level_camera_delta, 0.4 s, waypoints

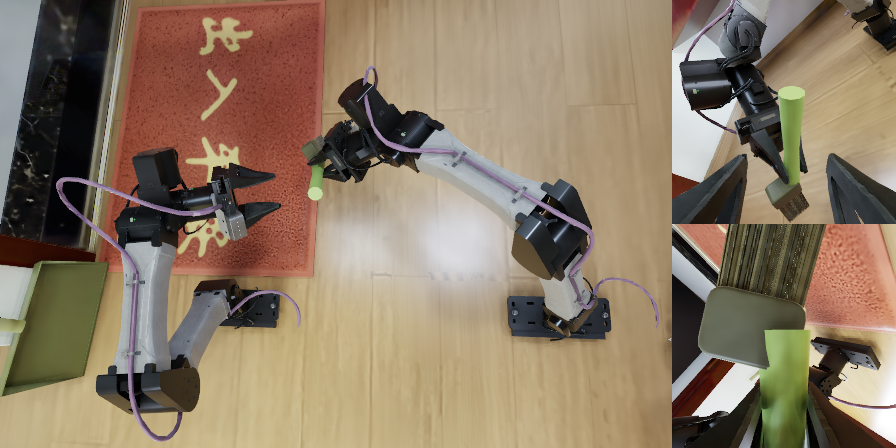R -138 786 272, -81 57 -13, 51 59 -62, 24. L -203 691 198, 96 20 19, 1 67 -74, 51. Camera 1001, -13 97 20, 99 13 0

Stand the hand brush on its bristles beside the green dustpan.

R498490501503499503476 L500501500500500500501
